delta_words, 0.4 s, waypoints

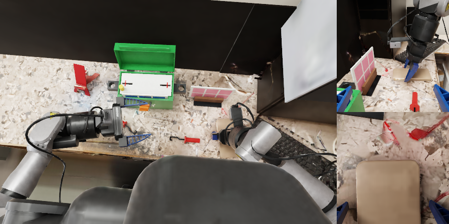R 241 896 152, -2 95 31, 100 0 6, 97. L -76 707 165, 99 7 12, 12 0 -99, 100. Camera 914, 0 97 26, 100 0 0

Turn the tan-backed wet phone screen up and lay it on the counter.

R down 2 away 1 tipaway 0 close 49 L right 0 tipaway 0 open 1
